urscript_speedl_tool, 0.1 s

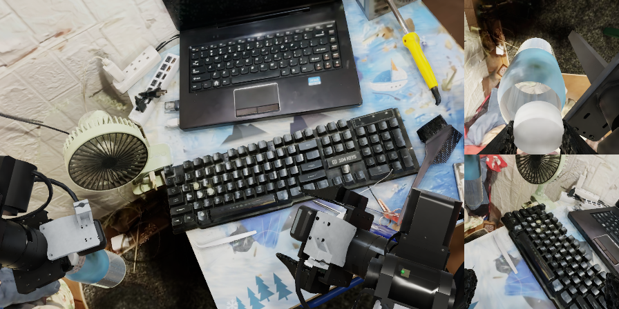R -64 686 197, -81 33 49, 42 -26 87, 94. L -425 694 169, -5 100 8, 38 9 -92, 31. Camera 1434, -20 89 41, 98 22 0

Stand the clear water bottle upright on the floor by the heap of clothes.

speedl(in_tool([0.005, 0.000, 0.000, 0.00, 0.00, 0.00]), a=5) # right
rq_move(0) # right
speedl(in_tool([-0.078, -0.034, 0.098, -0.07, -0.37, -0.58]), a=5) # left
rq_move(212) # left
